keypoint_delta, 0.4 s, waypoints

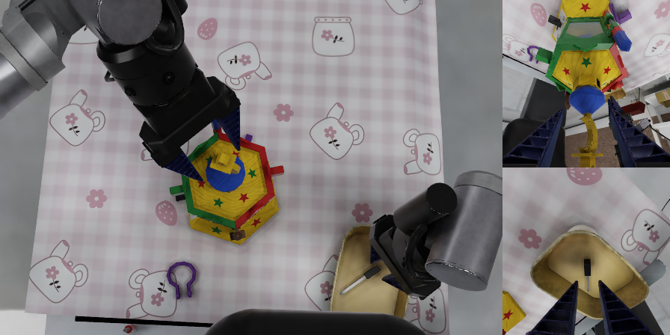R 204 908 35, -9 99 -7, 55 -1 -83, 29. L -48 755 175, 33 86 -39, 76 0 65, 64. Camera 968, 0 98 21, 100 0 0

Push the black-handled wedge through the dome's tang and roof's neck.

R494541495506501512512502506 L499496502505500503498500497
